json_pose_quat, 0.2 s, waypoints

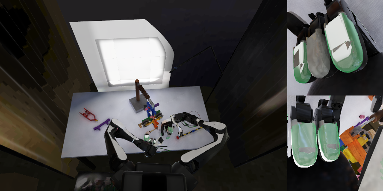R 281 -110 53, -70 69 -18, -60 -43 67, 49, tips 43 113 76, 49 39 82, 24 79 11, 36 79 -5, 51 78 -21. L 286 26 77, 94 31 -13, -12 -5 -99, 15, tips 22 -96 66, 22 -52 69, 16 -78 7, 32 -76 -5, 50 -74 -17. Camera -192 45 1306, 56 2 -83, 3 -100 0
{"right": {"position": [0.281, -0.110, 0.053], "rotation": [0.009, -0.556, 0.532, 0.639], "gripper": 0.049, "thumb": [0.043, 0.113, 0.076], "index": [0.049, 0.039, 0.082], "middle": [0.024, 0.079, 0.011], "ring": [0.036, 0.079, -0.005], "little": [0.051, 0.078, -0.021]}, "left": {"position": [0.286, 0.026, 0.077], "rotation": [0.534, -0.611, 0.435, -0.391], "gripper": 0.015, "thumb": [0.022, -0.096, 0.066], "index": [0.022, -0.052, 0.069], "middle": [0.016, -0.078, 0.007], "ring": [0.032, -0.076, -0.005], "little": [0.050, -0.074, -0.017]}}

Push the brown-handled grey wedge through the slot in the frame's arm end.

{"right": {"position": [0.281, -0.110, 0.054], "rotation": [0.010, -0.557, 0.531, 0.639], "gripper": 0.055}, "left": {"position": [0.286, 0.026, 0.079], "rotation": [0.532, -0.611, 0.436, -0.391], "gripper": 0.000, "thumb": [0.022, -0.097, 0.066]}}
